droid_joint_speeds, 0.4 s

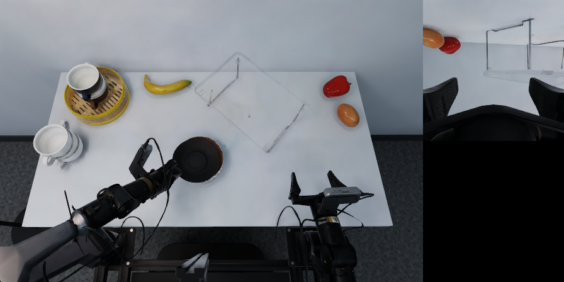R joints 1 1 3 2 19 -5, 180 -292 144, 95 2 -31, -4 100 -4, 100. L joints -45 61 -21 -3 7 -86, 199 103 124, 50 -49 -71, -50 50 -70, 0. Camera -6 -1 881, 37 0 -93, 0 -100 0

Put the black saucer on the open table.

[0.00, 0.00, 0.00, 0.00, 0.00, 0.00, 0.00, -0.01, -0.30, 0.33, -0.06, -0.20, 0.05, 1.00]
